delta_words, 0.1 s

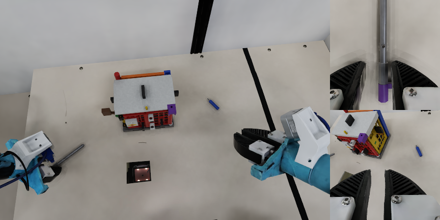R 172 480 155, -56 60 57, 82 32 47, 18. L -326 667 133, 23 95 22, 66 1 -75, 31. Camera 686, 0 91 42, 100 0 0

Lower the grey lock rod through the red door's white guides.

R right 0 tipaway 0 open 3 L right 4 down 5 near 3 tipaway 0 open 1
